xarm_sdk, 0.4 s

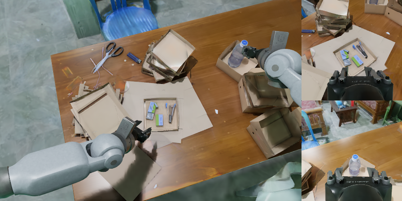R 695 -420 289, 69 -17 -70, -24 -97 0, 65. L 482 21 149, 49 -42 -77, -65 -76 0, 44. Camera 153 37 1106, 41 -5 -91, -11 -99 0
right.set_servo_cartesian([695.0, -419.7, 288.9, 179.8, -45.3, -13.9])
right.set_gripper_position(542)
left.set_servo_cartesian([481.9, 21.4, 149.2, -179.7, -40.0, -40.8])
left.set_gripper_position(371)

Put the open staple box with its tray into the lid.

finish()
